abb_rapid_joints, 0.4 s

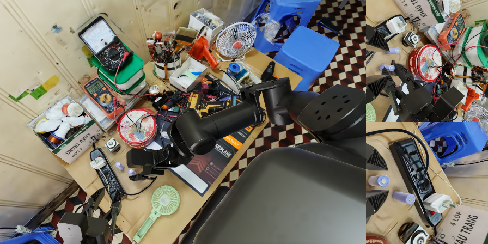R joints -26 -35 60 -114 -52 46 -22, 393 21 51, 50 50 -71, 71 -71 0, 30. L joints -72 79 -104 -131 60 13 -1, 367 112 178, 41 -70 -58, -87 -50 0, 37. Camera 160 28 856, 24 -31 -92, -80 -60 0
T_ROB_R: MoveAbsJ [-25.8,-34.8,59.6,-113.6,-52.2,46.0,-22.3], vmax, fine, tool0;
T_ROB_R: g_MoveTo 30.0;
T_ROB_L: MoveAbsJ [-71.9,79.1,-104.4,-131.1,59.6,12.5,-0.5], vmax, fine, tool0;
T_ROB_L: g_MoveTo 37.5;

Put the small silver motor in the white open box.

T_ROB_R: MoveAbsJ [-25.9,-36.4,57.8,-117.6,-55.3,48.7,-24.5], vmax, fine, tool0;
T_ROB_R: g_MoveTo 38.3;
T_ROB_L: g_MoveTo 38.0;
